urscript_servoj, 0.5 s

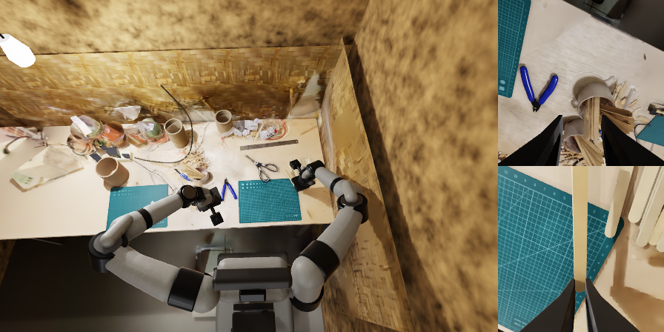R joints -70 38 -94 -68 91 43 -12, 426 -224 42, 3 22 -97, 40 -90 -19, 9. L joints -94 65 -104 -119 -24 -13 -54, 311 175 176, 8 3 -100, -43 90 -1, 34. Camera -12 -2 1251, 42 1 -91, -2 -100 -2
servoj([-1.2205, 0.6678, -1.6412, -1.1866, 1.5801, 0.7510, -0.2043]) # right
rq_move(231) # right
servoj([-1.6377, 1.1276, -1.8163, -2.0747, -0.4115, -0.2352, -0.9492]) # left
rq_move(158) # left

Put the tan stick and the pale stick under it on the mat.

servoj([-1.3106, 0.6157, -1.8096, -1.4714, 1.3609, 0.6763, -0.0817]) # right
rq_move(244) # right
rq_move(159) # left
